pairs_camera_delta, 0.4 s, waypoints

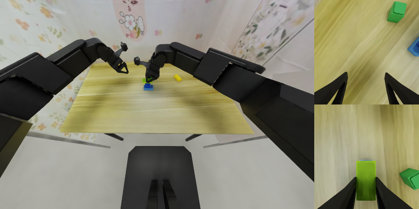R -55 -152 531, -43 45 78, 2 -86 50, 30. L -207 -222 553, 32 21 92, 65 66 -38, 61. Base. Camera 466, 0 -50 -86

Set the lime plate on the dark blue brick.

R: rotation rx=+0.1 ry=+0.0 rz=+0.0 grip=+28 | L: position x=+0 y=+0 z=+0 rotation rx=+0.0 ry=-0.1 rz=-0.1 grip=+1 | base forward=+0 left=+0 turn_left=+0.0
